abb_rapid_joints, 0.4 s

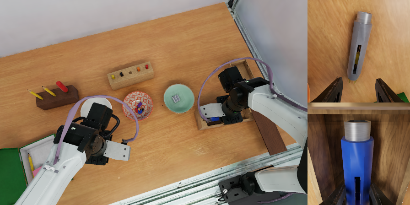R joints 0 94 53 -51 0 -84, 251 -307 23, -5 1 -100, 99 -11 -5, 24. L joints -33 99 71 -64 -1 79, 254 144 75, -2 4 -100, -93 38 3, 39. Camera 153 -3 759, 29 -9 -95, -29 -96 0
T_ROB_R: MoveAbsJ [-0.3,94.0,52.6,-51.2,-0.2,-84.2], vmax, fine, tool0;
T_ROB_R: g_MoveTo 23.9;
T_ROB_L: MoveAbsJ [-33.0,99.4,71.2,-63.7,-1.2,78.9], vmax, fine, tool0;
T_ROB_L: g_MoveTo 39.3;

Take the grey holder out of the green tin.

T_ROB_R: g_MoveTo 12.8;
T_ROB_L: MoveAbsJ [-33.1,98.9,70.5,-62.0,-0.3,87.9], vmax, fine, tool0;
T_ROB_L: g_MoveTo 40.0;
